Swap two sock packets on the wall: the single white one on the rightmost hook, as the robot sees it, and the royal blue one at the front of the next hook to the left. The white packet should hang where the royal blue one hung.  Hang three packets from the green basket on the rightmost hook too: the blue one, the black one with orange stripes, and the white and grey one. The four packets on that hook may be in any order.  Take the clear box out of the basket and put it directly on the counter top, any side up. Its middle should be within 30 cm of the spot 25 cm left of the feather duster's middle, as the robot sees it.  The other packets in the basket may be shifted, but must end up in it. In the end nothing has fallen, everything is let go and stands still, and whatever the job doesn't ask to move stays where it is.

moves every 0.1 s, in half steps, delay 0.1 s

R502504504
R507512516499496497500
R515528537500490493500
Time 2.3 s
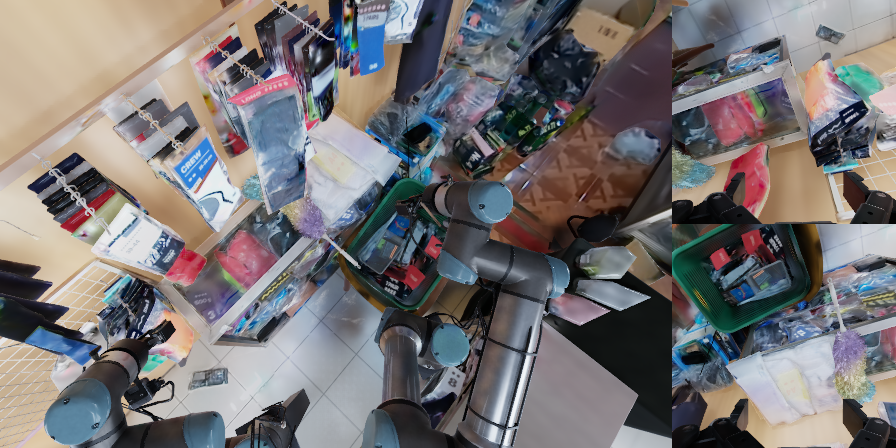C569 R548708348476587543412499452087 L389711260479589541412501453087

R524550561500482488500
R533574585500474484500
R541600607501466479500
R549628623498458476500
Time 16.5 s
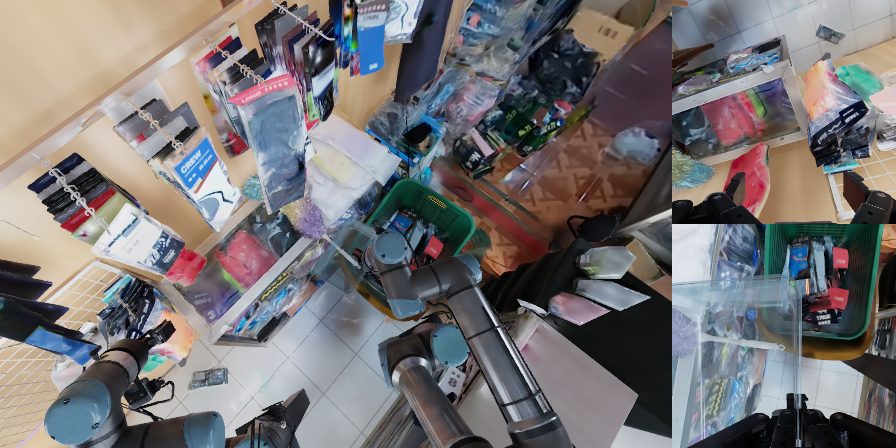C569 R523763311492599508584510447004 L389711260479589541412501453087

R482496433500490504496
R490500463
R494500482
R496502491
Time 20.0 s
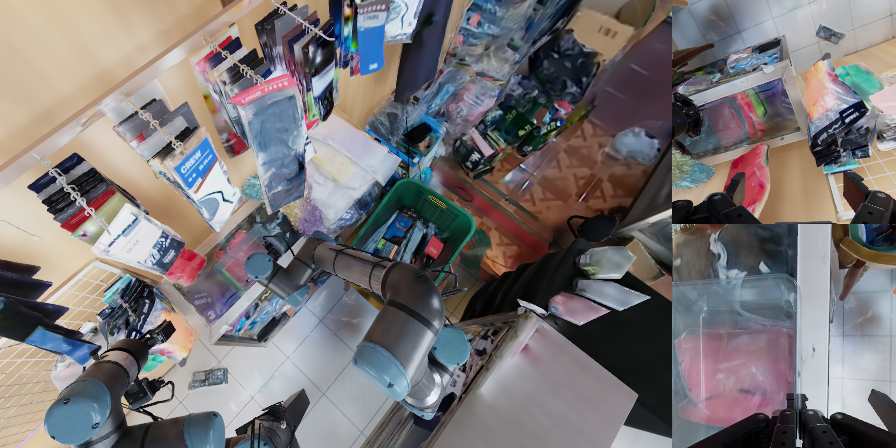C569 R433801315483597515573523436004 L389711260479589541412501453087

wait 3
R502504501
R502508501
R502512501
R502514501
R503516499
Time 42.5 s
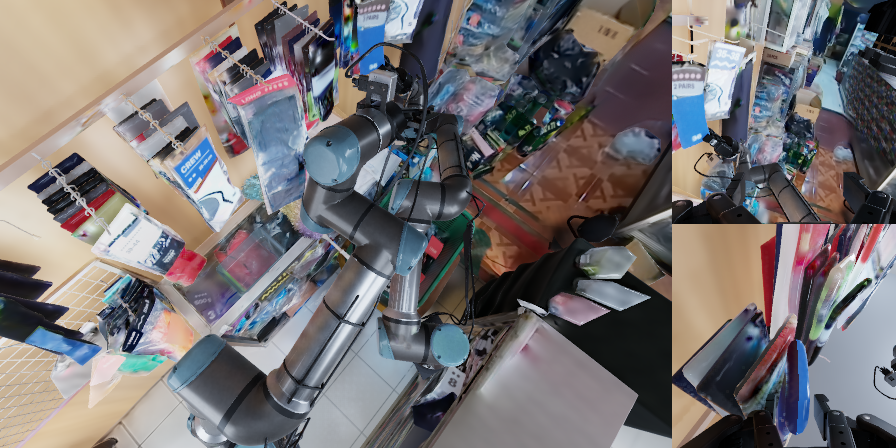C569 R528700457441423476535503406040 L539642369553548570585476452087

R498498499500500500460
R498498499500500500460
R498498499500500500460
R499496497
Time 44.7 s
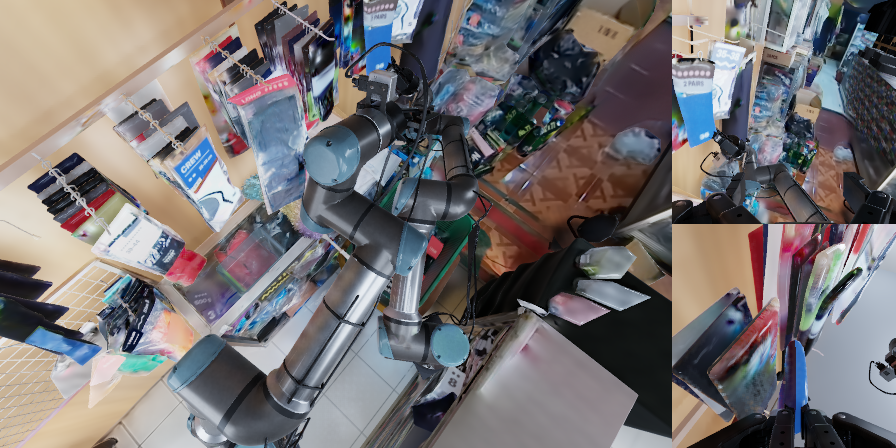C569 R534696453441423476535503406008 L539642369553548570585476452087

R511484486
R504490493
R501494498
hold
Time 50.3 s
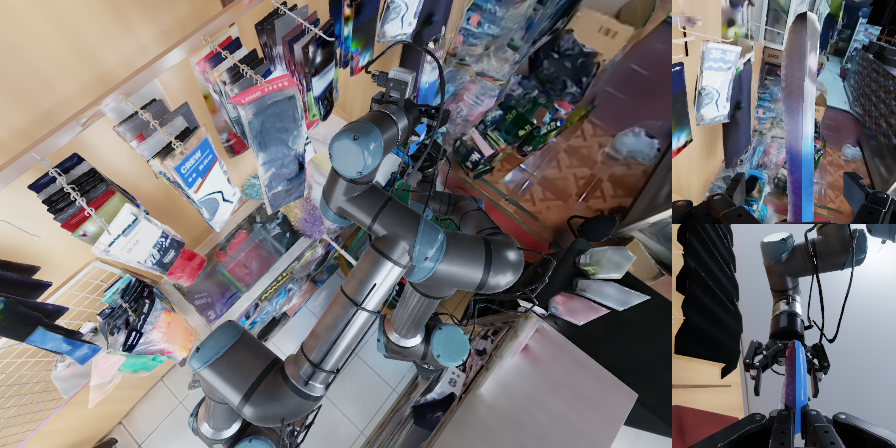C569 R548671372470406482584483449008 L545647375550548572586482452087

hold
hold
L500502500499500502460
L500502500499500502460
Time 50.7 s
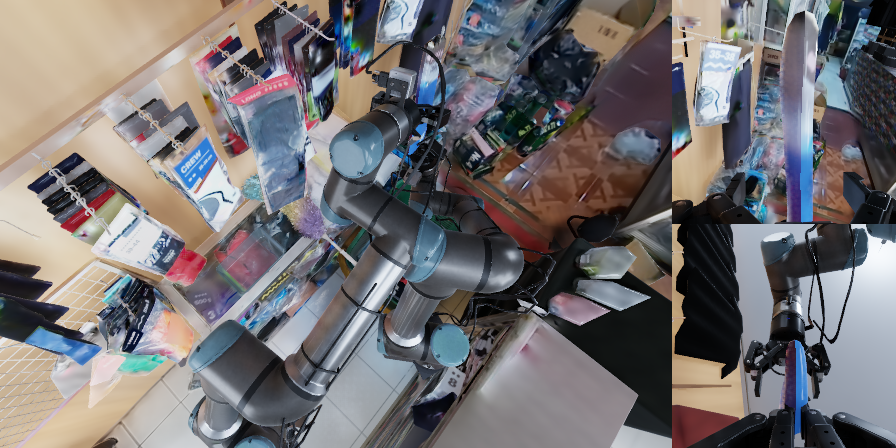C569 R548671372470406482584483449008 L546647376550548572586482452087

L500500500499500502460
hold
L500498500500500500460
L500498500500500500460
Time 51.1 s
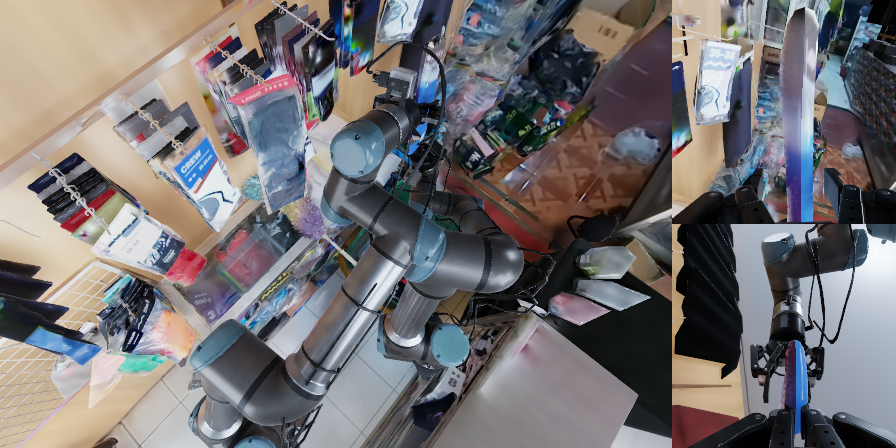C569 R548671372470406482584483449008 L546647376550549572586483452053

L500498500501500498460
L500500500501500498460
L500500500500500500466
L500500500500500500480
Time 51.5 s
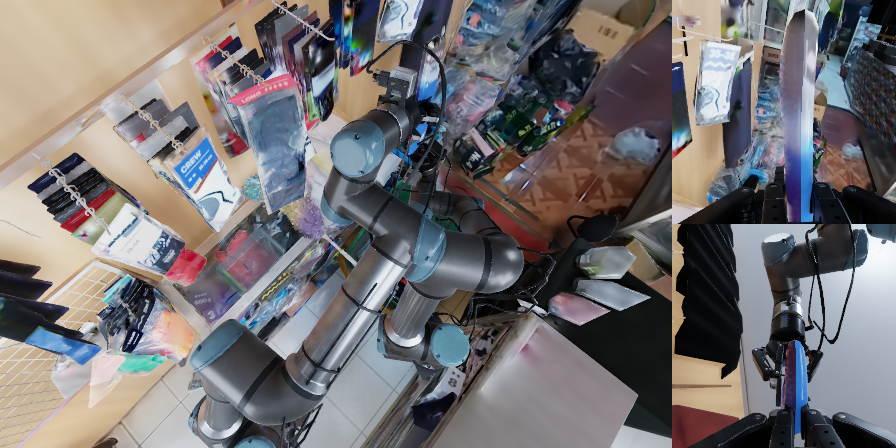C569 R548671372470406482584483449008 L546647376550549572586483452021

L498500499500500500492
L498500499500500500492
L498500499500500500493
hold
hold
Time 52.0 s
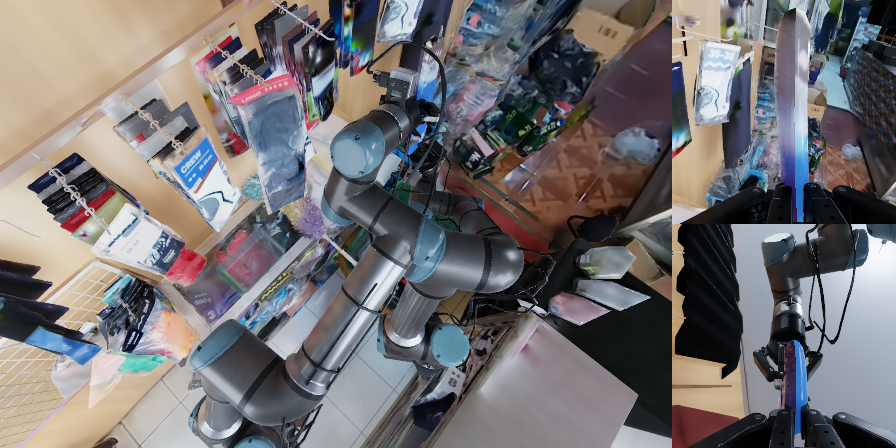C569 R548671372470406482584483449008 L546647376550548572586482452007

hold
R500498500500500500540
R500500500500500500540
R500500500500500500540
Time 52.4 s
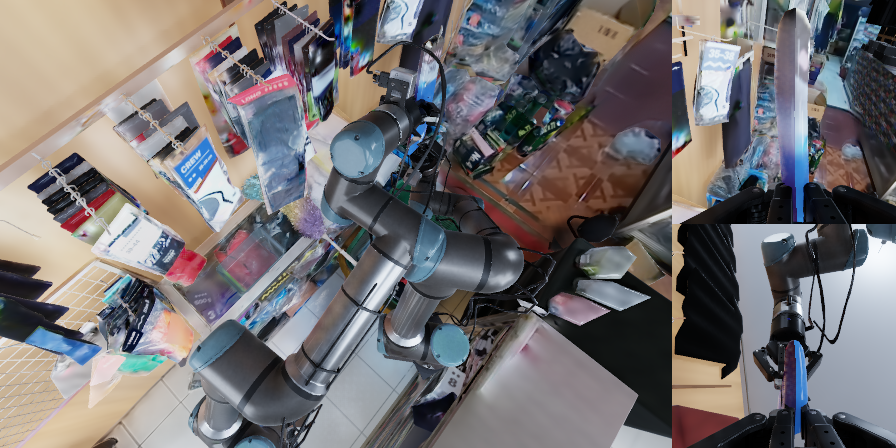C569 R548671372470406482584483449008 L546647376550548572586482452007

R500500500500500500540
R498500499501500498540
R498500499501500498540
R498500499501500498533
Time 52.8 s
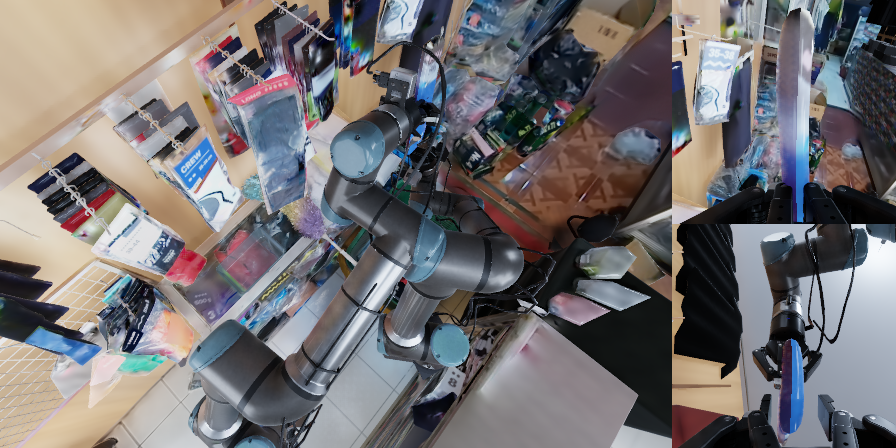C569 R548671372470406482584483449047 L546648376550549572586482452007

R500500500500500500532
R500500500500500500523
R500500500500500500509
hold
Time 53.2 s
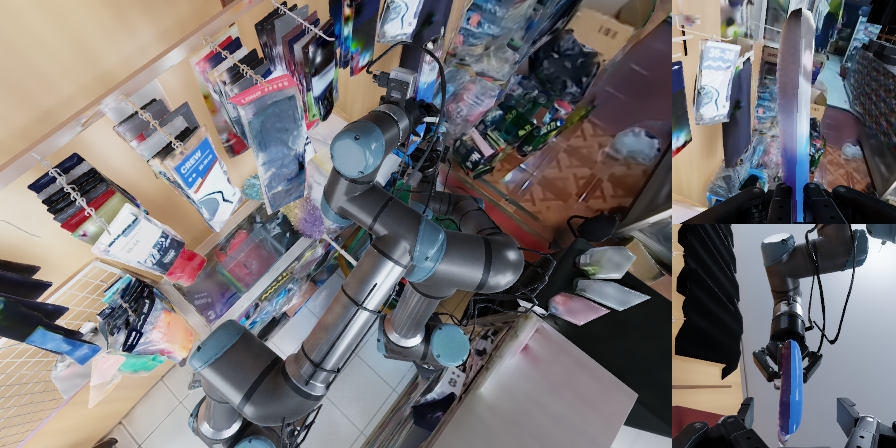C569 R548671372470406482584483449078 L546648376550549572586482452007

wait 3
R508520507
R519560514
R526580516
R522570513
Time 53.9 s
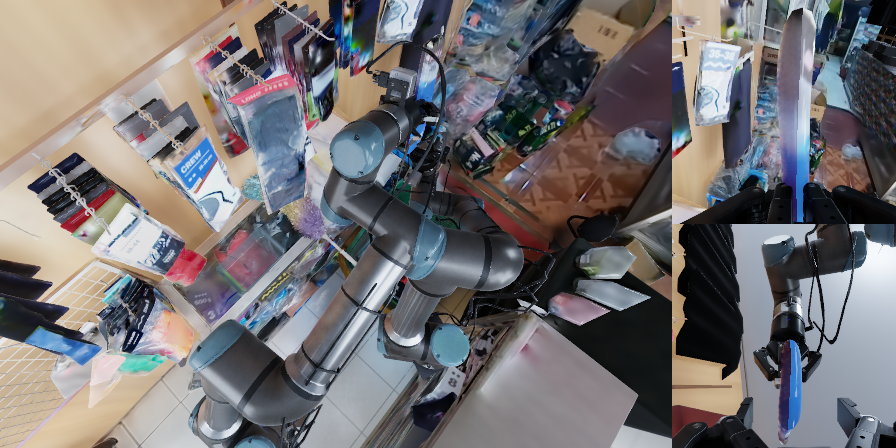C569 R548673373470406482584483449079 L546647376550548572586482452007

R516552508
R510530506
R505516503
R503508502
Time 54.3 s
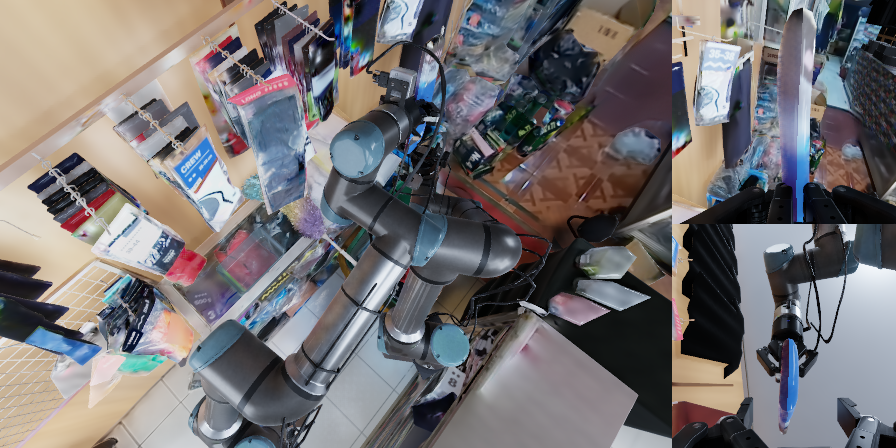C569 R550680374470406482584483449079 L546647376550548572586482452007

R502504501
hold
hold
R503500507499500502500
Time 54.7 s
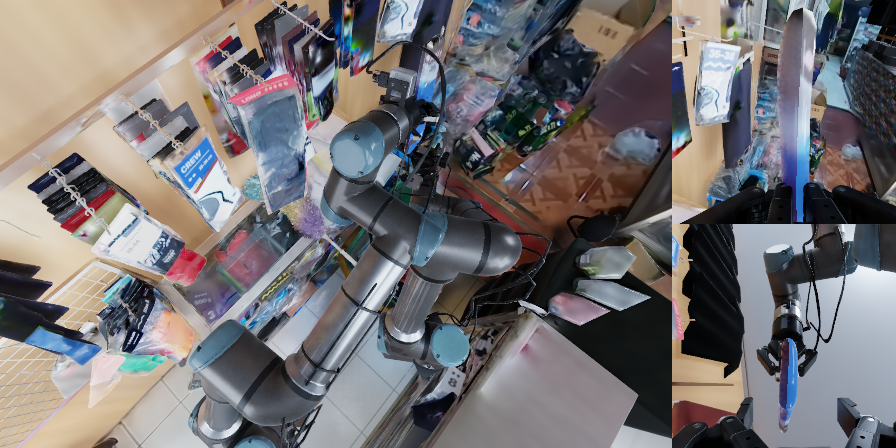C569 R551681374470406482584483449079 L546647376550548572586482452007

R508498526497500505500
R517496557493500512500
R525496597489500522500
R534496637483498527500
R538502677478500536500
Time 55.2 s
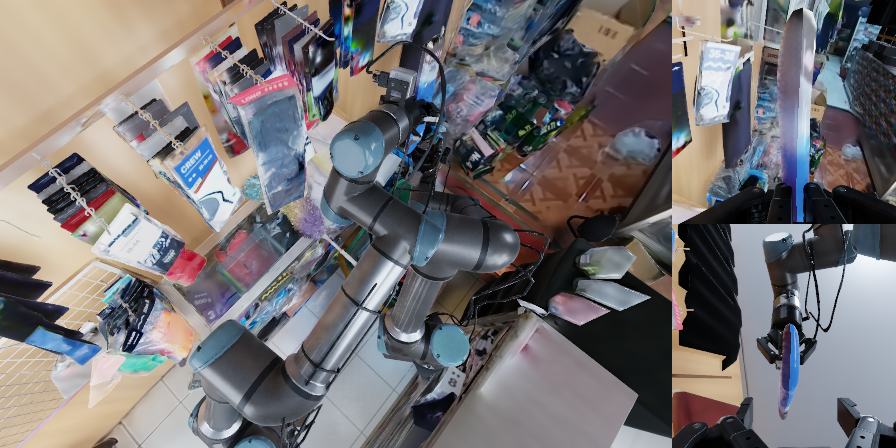C569 R553681380474405485585485450079 L546647376550548572586482452007

R541510714472500542500
R538520743465502546500
R532534767461504549500
R521530709467504539500
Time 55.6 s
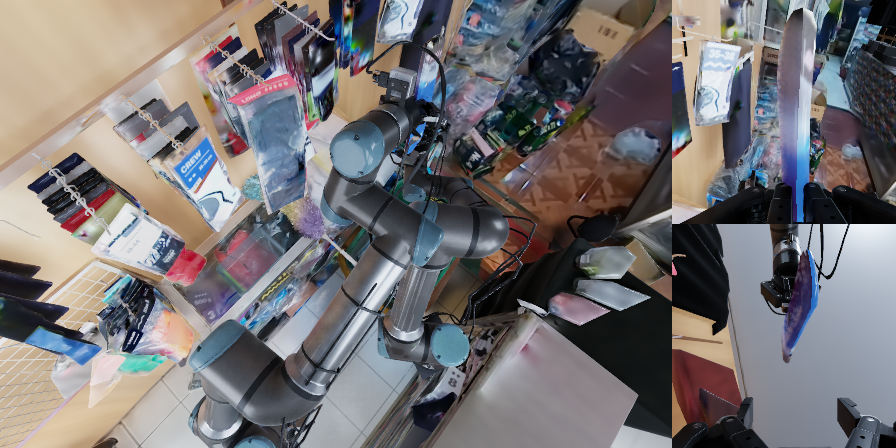C569 R558682404491401495587494451079 L546647376550548572586482452007

R512544720464506539500
R502560728460508539500
R491580750452512541500
R489568699461510533500
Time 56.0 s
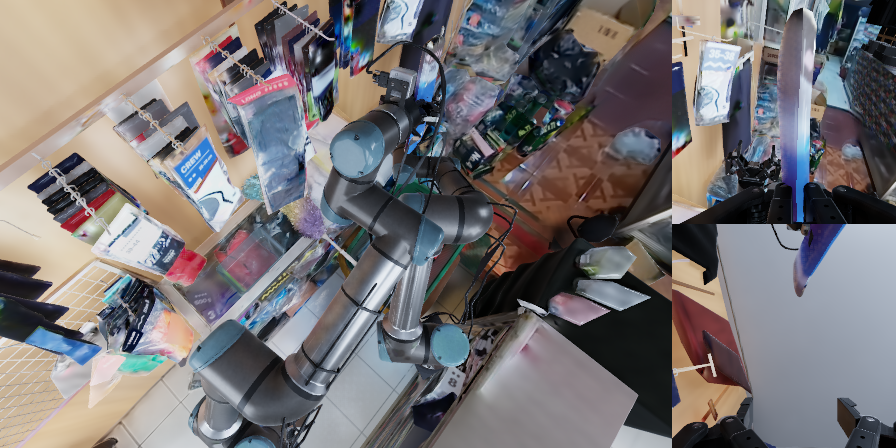C569 R560687432508401511586502449079 L546647376550548572586482452007

R478582702457512532500
R466596699453514532500
R456612705445518532500
R444626700442520530500
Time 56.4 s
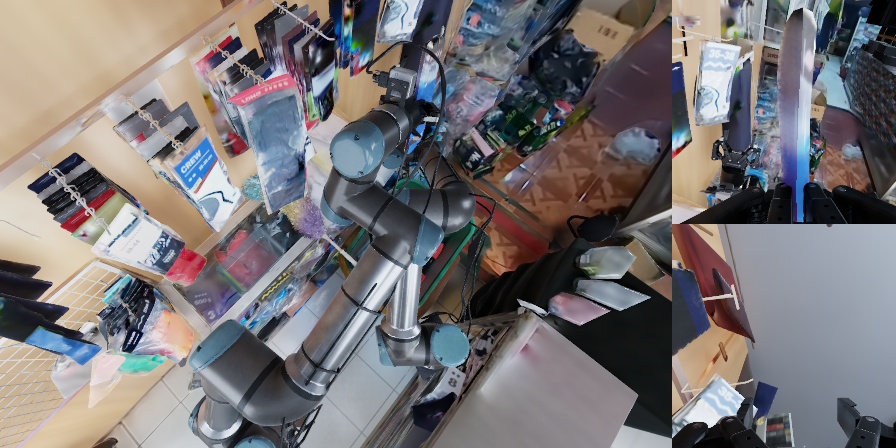C569 R559697458523407528583504444079 L546647376550548572586482452007

R437632684441520528500
R433632661444520522500
R434624633449518518500
R438610605456516515500
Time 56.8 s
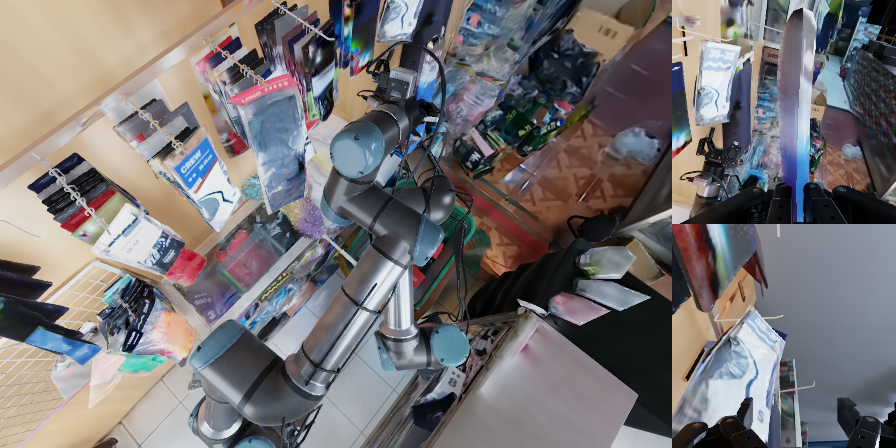C569 R552713481537420546578500437079 L546647376550548572586482452007

R448590578463514510500
R461566553473510507500
R473542533484506504500
R482522517490504501500
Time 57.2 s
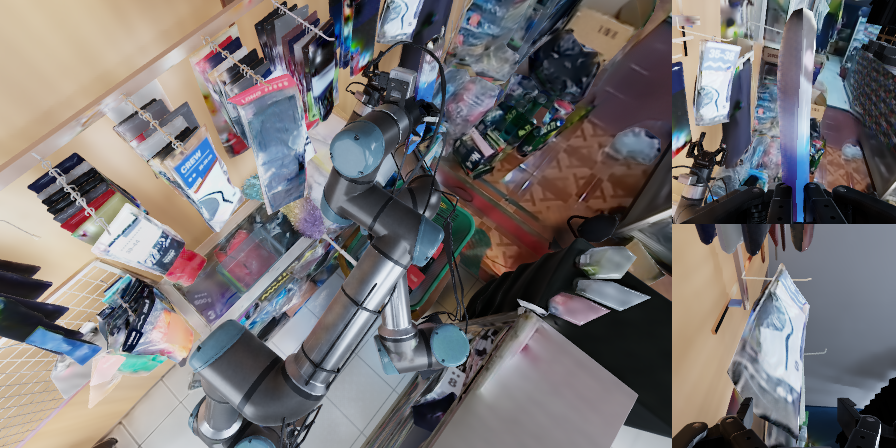C569 R546725491544430556574493433079 L546647376550548572586482452007

R490510508
R493504503
R495500501
R496498500
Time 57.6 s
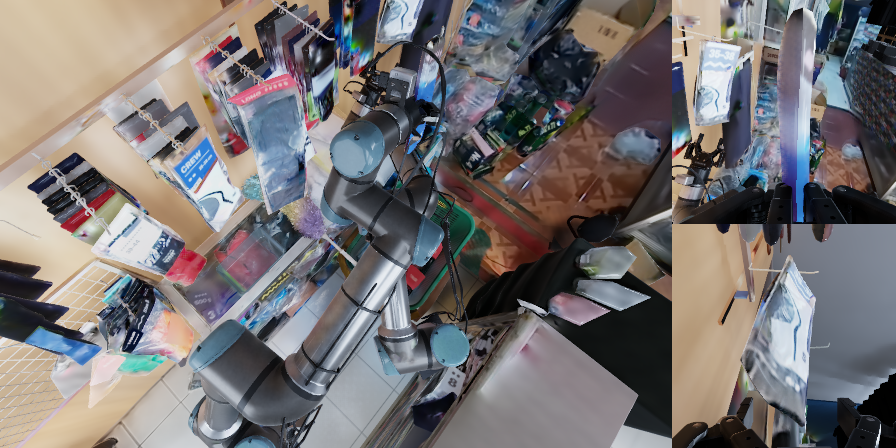C569 R545727493545432558573492433079 L546647376550548572586482452007

R497498501
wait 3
R498494511
R498488522
R499484532
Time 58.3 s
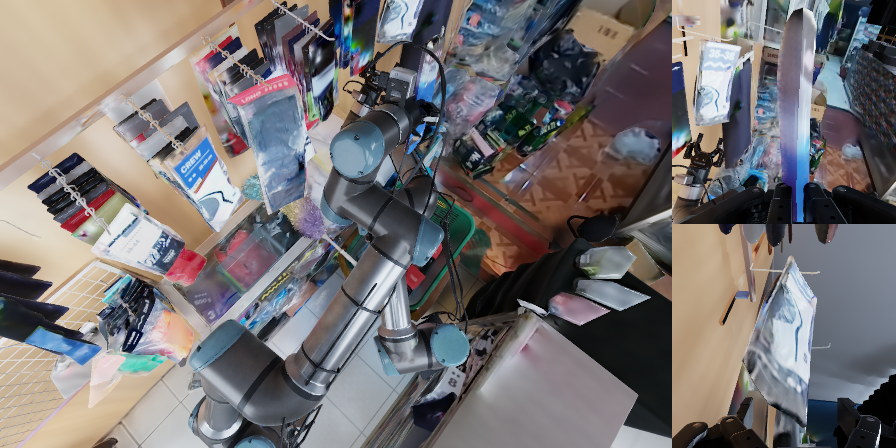C569 R544727493545432558573491432079 L546647376550548572586482452007

R499482539
R501482540
R507478539
R512476538
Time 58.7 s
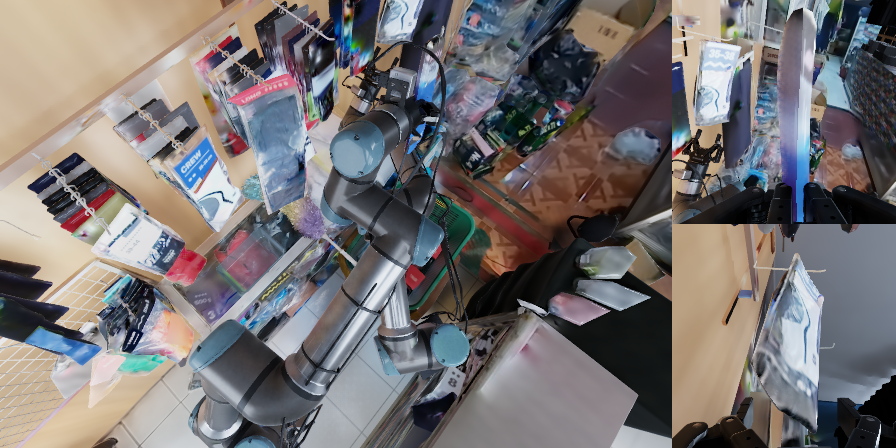C569 R544725497545432558573491433079 L546647376550548572586482452007

R516472535
R520470533
R521470531
R528470524500500500480
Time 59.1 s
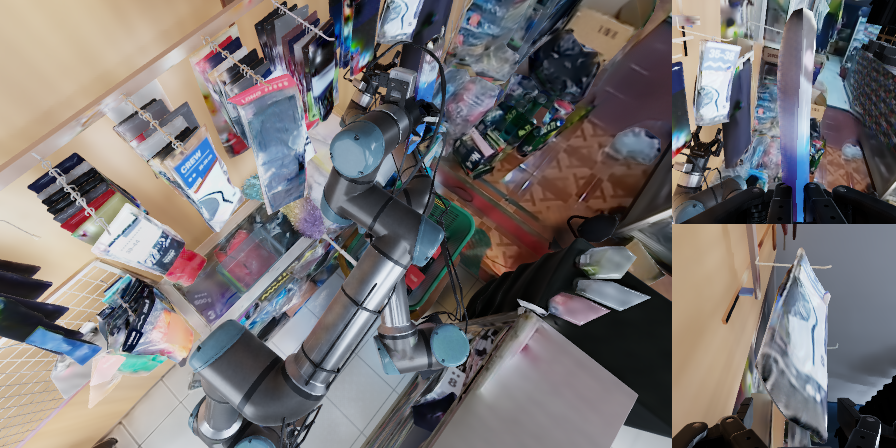C569 R545721502545432558573491432079 L546647376550548572586482452007

R532470517500500500480
R535470512500500500480
R538478499
R538480488502500501493
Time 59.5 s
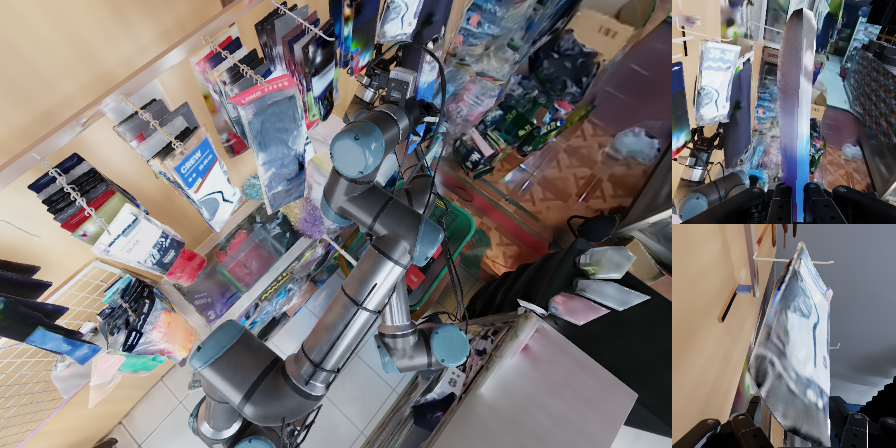C569 R548718504545432558573491433063 L546647376550548572586482452007

R538482476
R532486475
R532488470502500501475
R533490469500500500475
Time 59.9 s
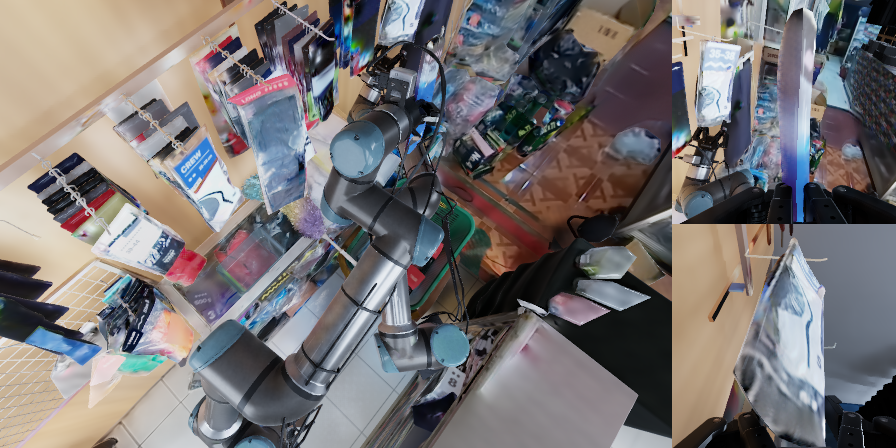C569 R552717503545432558573491433059 L546647376550548572586482452007

R535490465500500500475
R530490469
R531490468502500501488
R531490468
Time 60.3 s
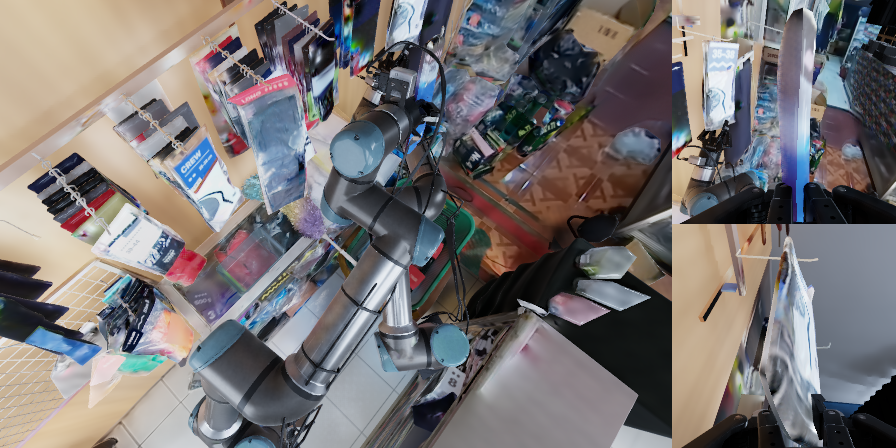C569 R556716499545432558573491433034 L546647376550548572586482452007

R533490464
R530490469
R523492477500500500465
R517492484500500500465
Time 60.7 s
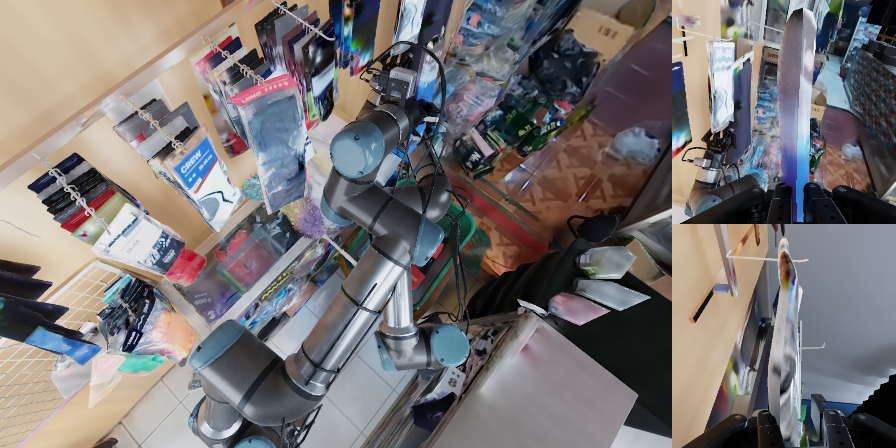C569 R559716496545432558573491433034 L546647376550548572586482452007

R510494492500500500465
R506494494
R505494496502500501478
R504494498502500501491
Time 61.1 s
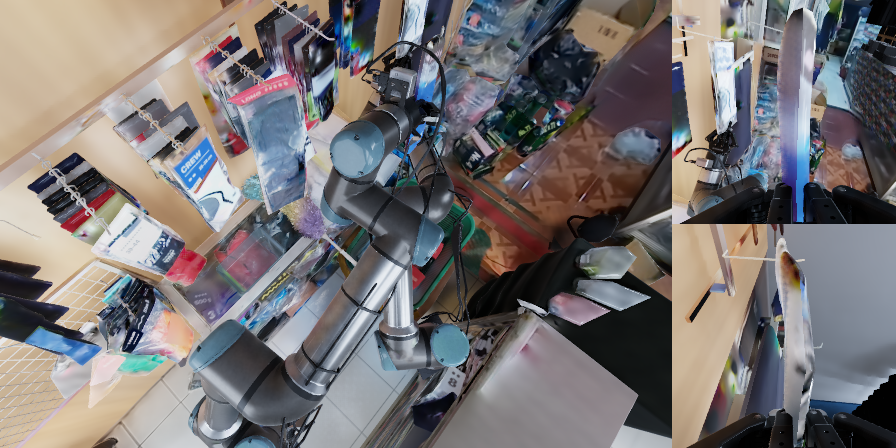C569 R560716494545433558573491433008 L546647376550548572586482452007

R503494499503500499492
R501496498500500500492
hold
hold
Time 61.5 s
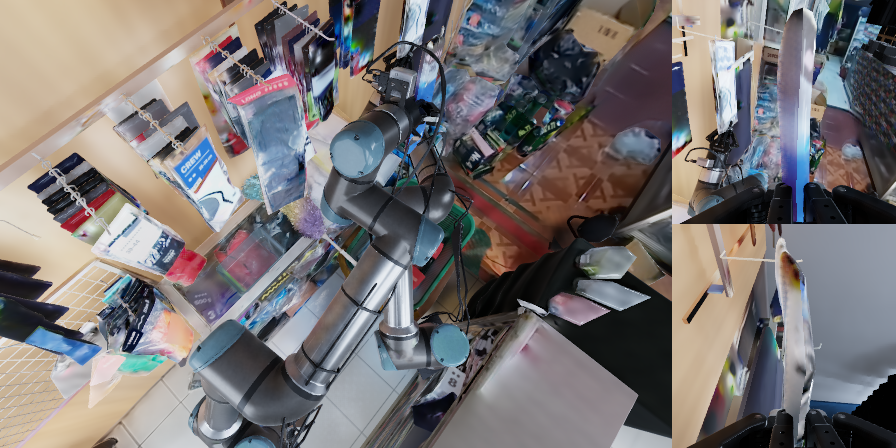C569 R561715494546432558573492432008 L546647376550548572586482452007

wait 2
R506500494
R515500486
R524500480
R533500473
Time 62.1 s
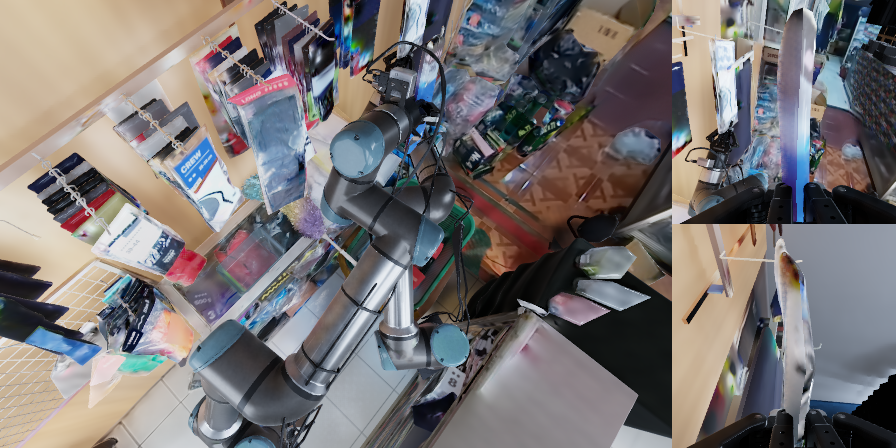C569 R562715493545432558573491433008 L546647376550548572586482452007

R536500471
R536500471
R528500477
R526500476
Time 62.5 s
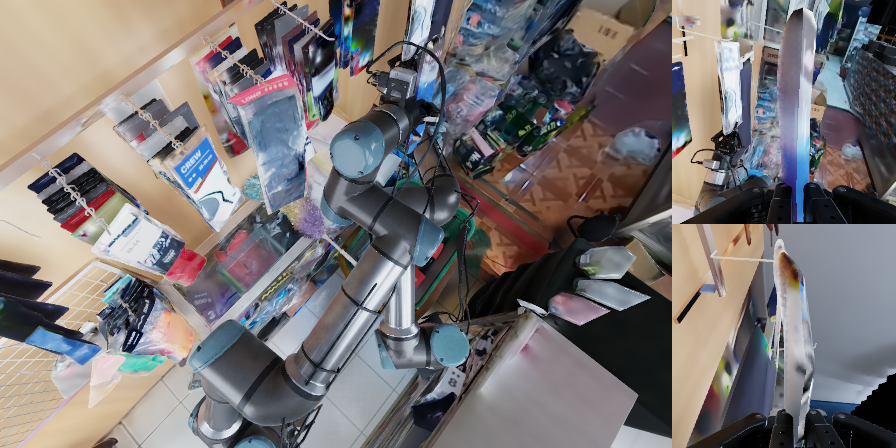C569 R565714490545432558573491433008 L546647376550548572586482452007

R525498478
R521498480
R522494483
R520492482
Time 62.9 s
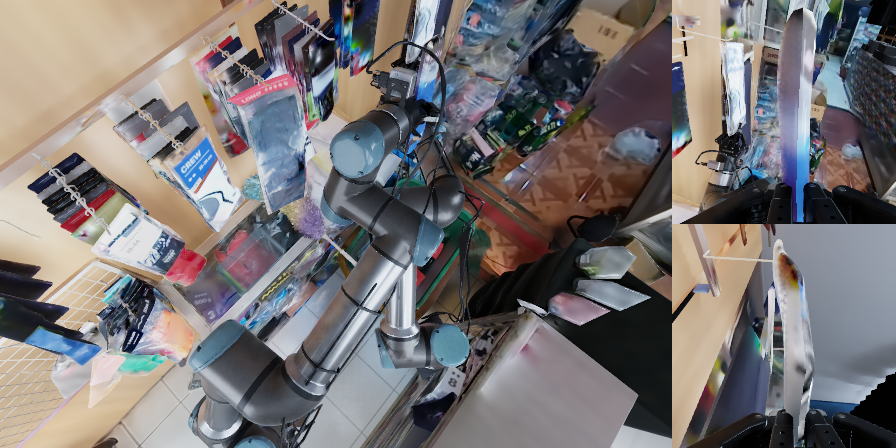C569 R568714487545432558573491433008 L546647376550548572586482452007

R519492484
R520488482
R523484481
R522486483
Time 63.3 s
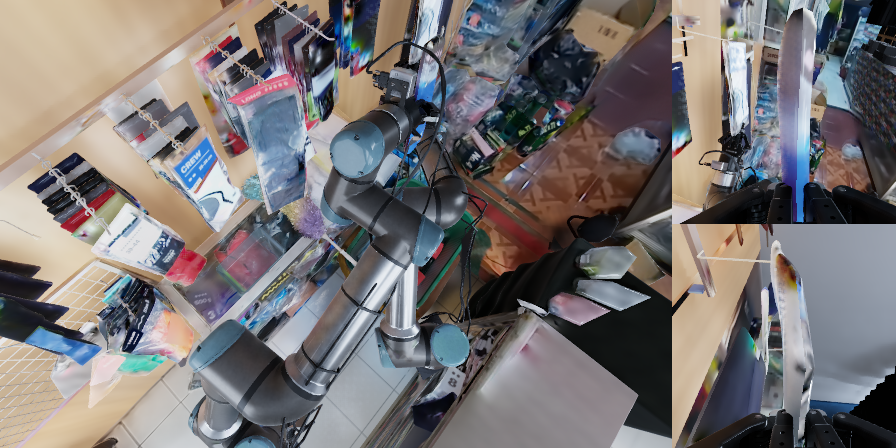C569 R570713485545433558573491433008 L546647376550548572586482452007

R518488485
R515488486
R513490489
R511490490
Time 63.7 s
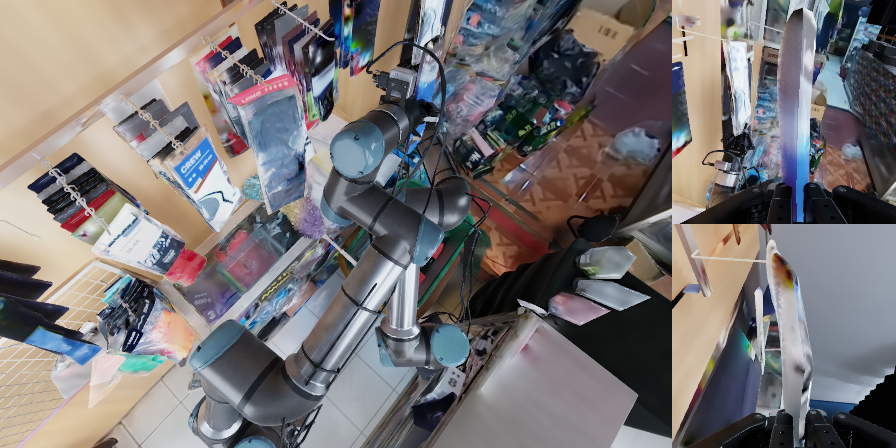C569 R572712484545433559573491433008 L546647376550548572586482452007

R510490492
R510490492
R509492494
R509492494
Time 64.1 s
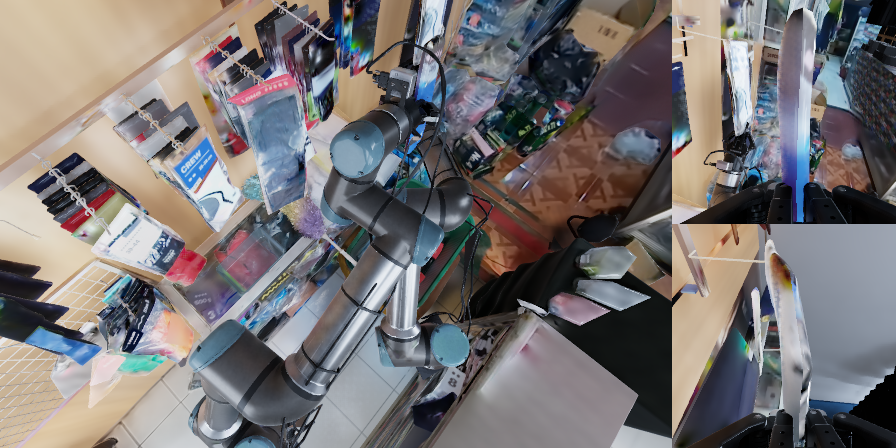C569 R574712483545433559573491433008 L546647376550548572586482452007

R509492494
R509492494
R509494494
R509494494
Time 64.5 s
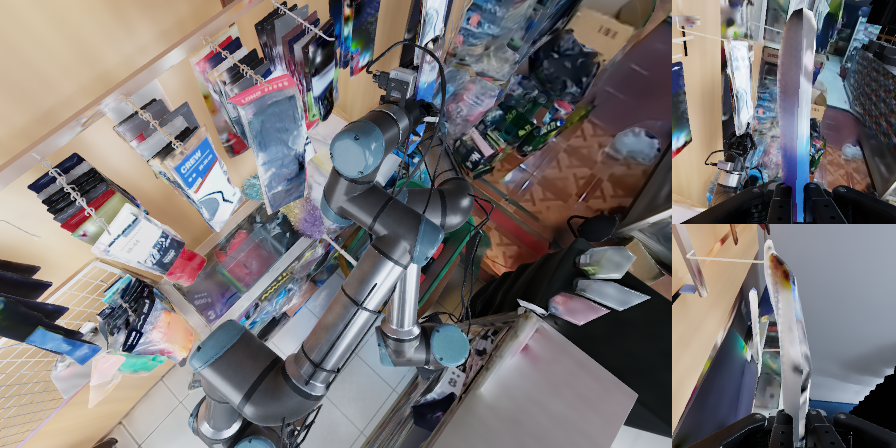C569 R574711482545433559573491433008 L546647376550548572586482452007

R509494494
R510494492
R510494492
R507494492
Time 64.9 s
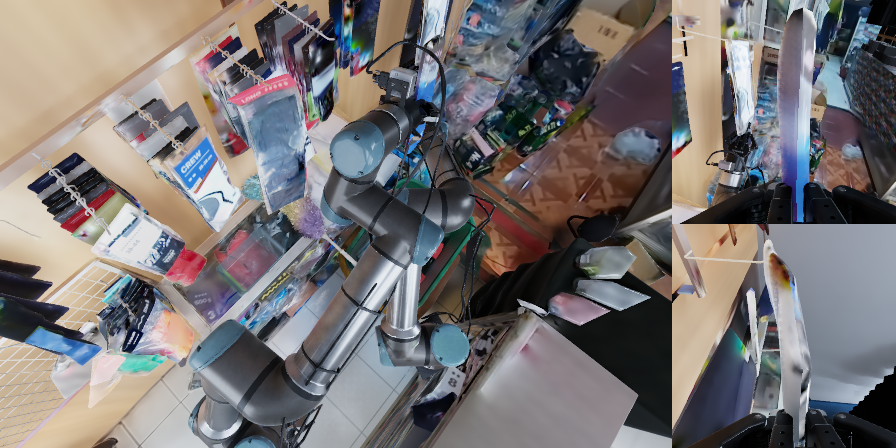C569 R575711481545433558573491433008 L546647376550548572586482452007

R506496494
R504502498
hold
hold
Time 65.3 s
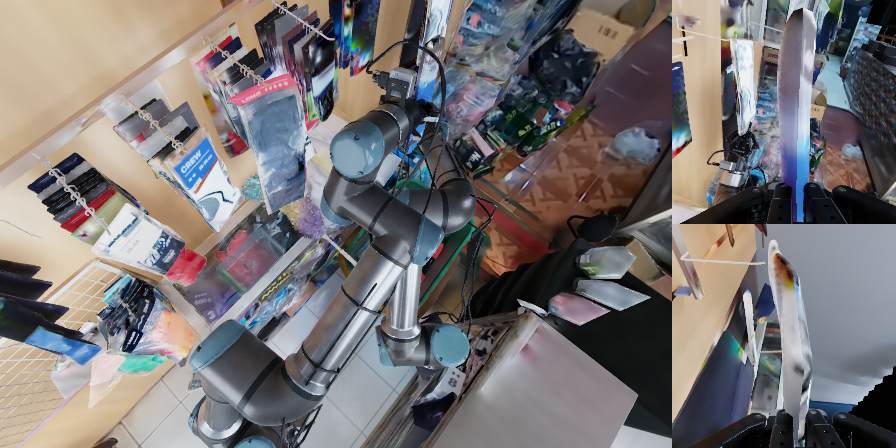C569 R576710481545432558573491433008 L546647376550548572586482452007

hold
R498500492501502498492
R492494467501506491492
R484488430500512481492
R474480384497518470492
R468474340498526461492
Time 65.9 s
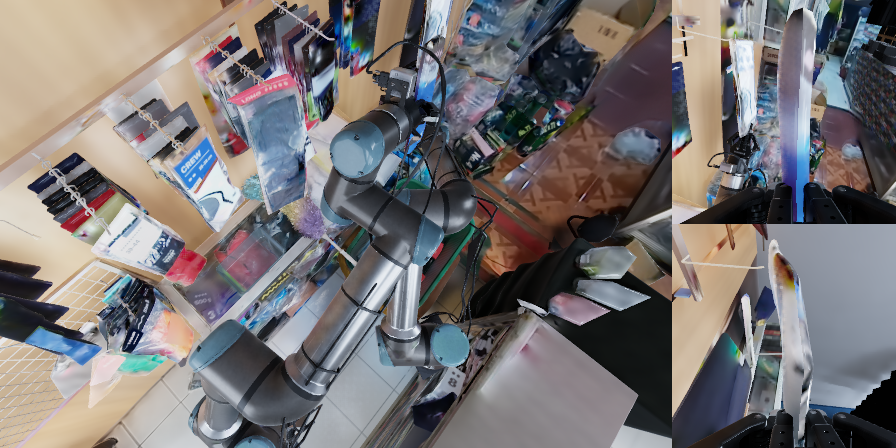C569 R575710477544431557572489431008 L546647376550548572586482452007

R463472302497530454492
R461472280499534452492
R462474273500536453492
R465478292501532461492
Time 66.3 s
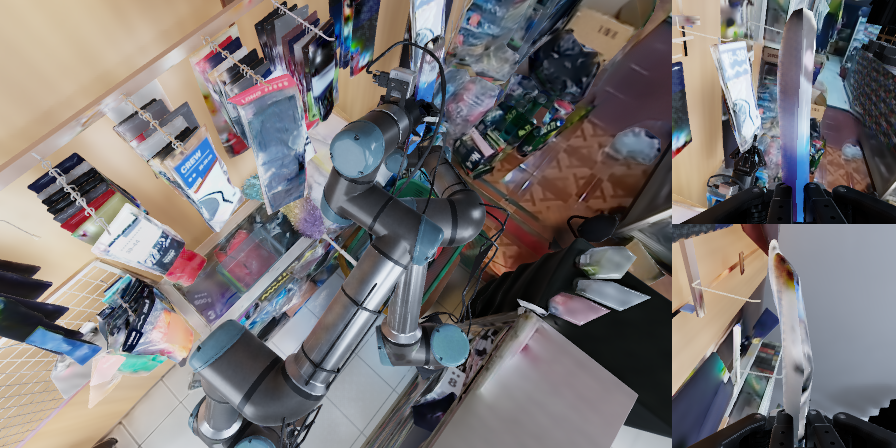C569 R571706455538424553560477424008 L546647376550548572586482452007

R472482334502526471492
R482488386501518479492
R488494432500510488492
R493496465500506493492
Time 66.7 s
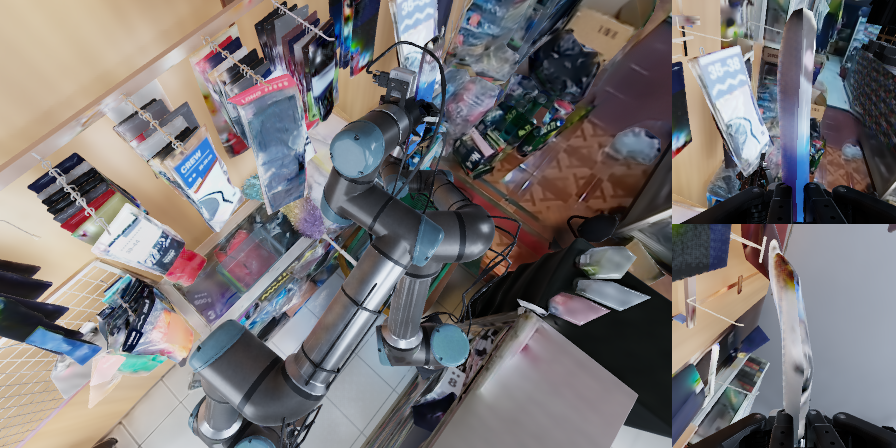C569 R568704434533419548547470417008 L546647376550548572586482452007

R496498484
R497500493
hold
hold
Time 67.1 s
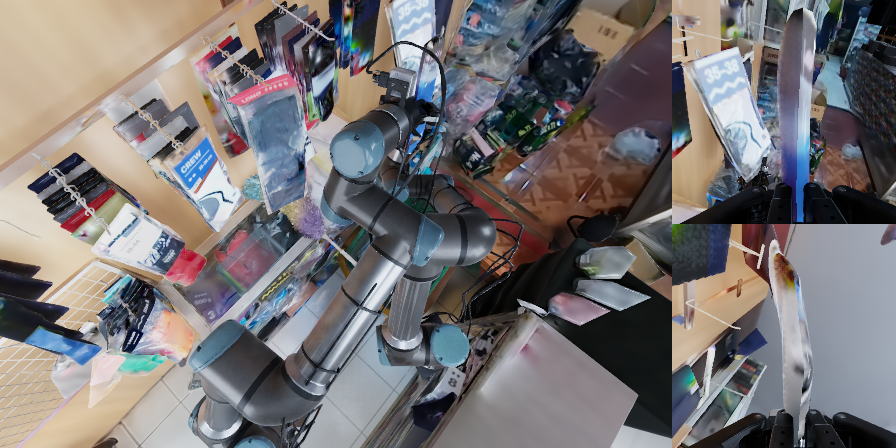C569 R567704431532418548545469416008 L546647376550548572586482452007

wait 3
R489500507
R478500510
R473500514
R471508517
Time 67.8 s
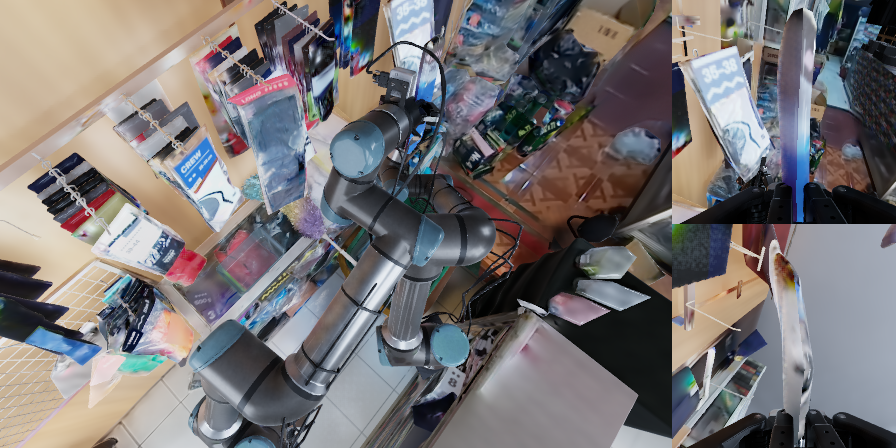C569 R566703431532418548545469416008 L546647376550548572586482452007

R471512520
R476512520
R479514520
R480514518
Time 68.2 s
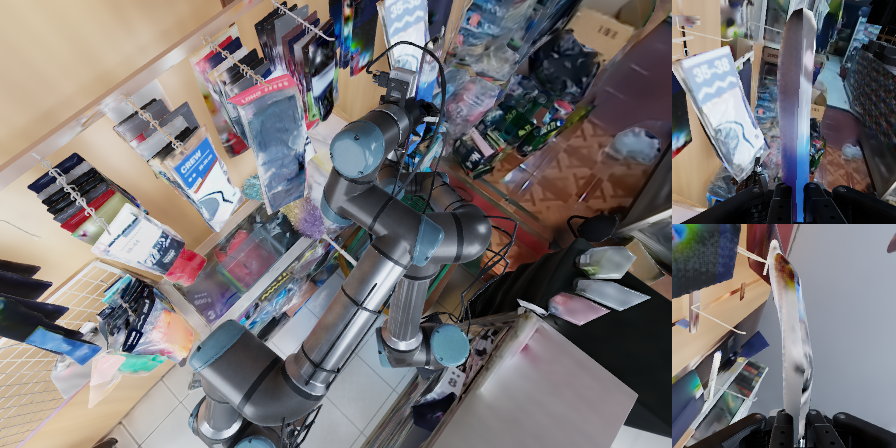C569 R563704433532418548545469416008 L546647376550548572586482452007

R486514515
R487514513
R487512513
R488512512
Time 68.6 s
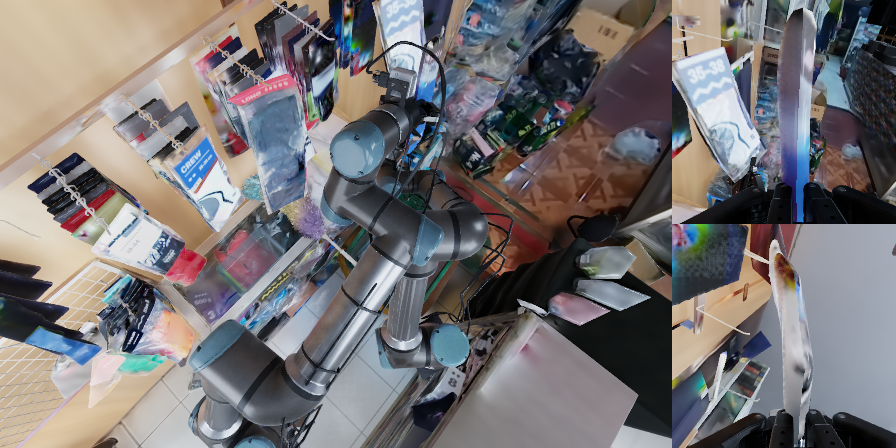C569 R561705435532418548545468416008 L546647376550548572586482452007

R488512512
R488510512
R489510510
R491510511
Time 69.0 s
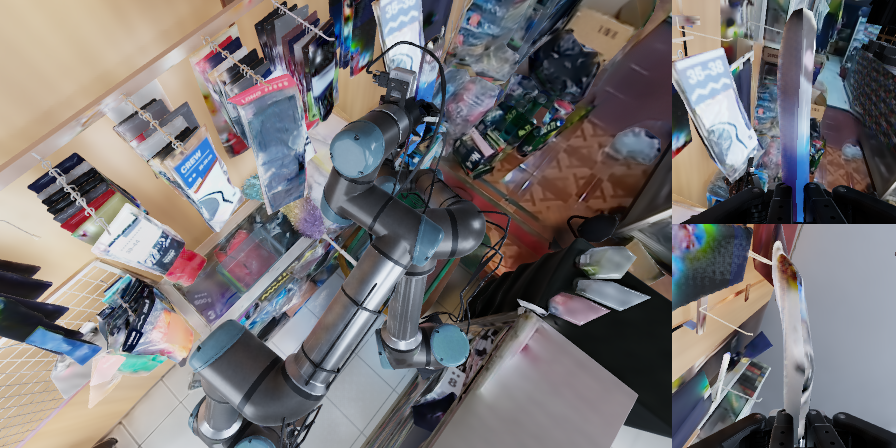C569 R559706436532418548545469416008 L546647376550548572586482452007

R492510509
R492508509
R492508509
R492508509
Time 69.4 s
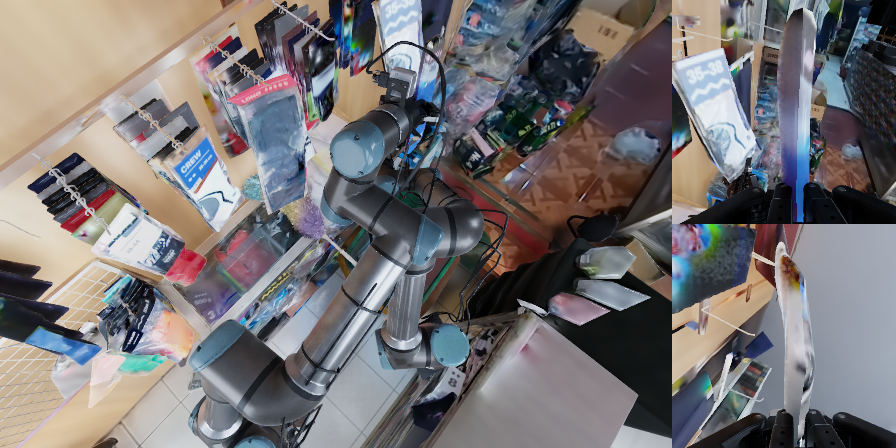C569 R558707437532418548545469416008 L546647376550548572586482452007

R493508508
R493508508
R494506506
R494506506
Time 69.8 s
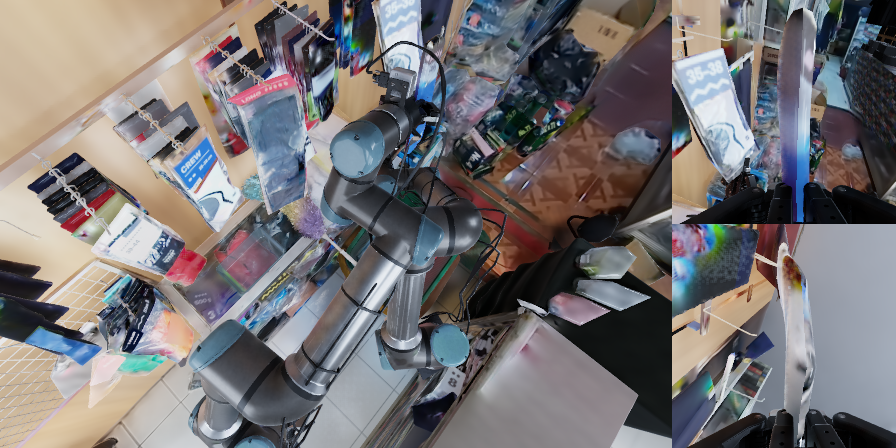C569 R557707438532418548545469416008 L546647376550548572586482452007

R494506506
R494504506
R493504508
R493504508
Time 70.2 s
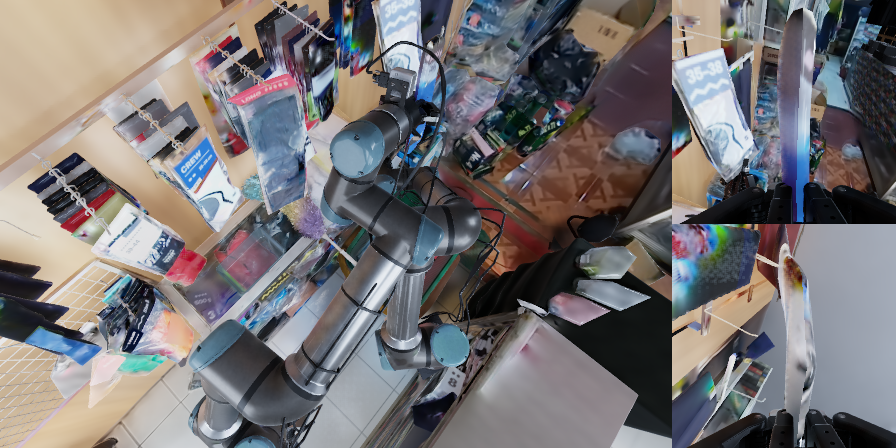C569 R557708438532418548545469416008 L546647376550548572586482452007

R493506508
R493506508
R495506509
R496506507
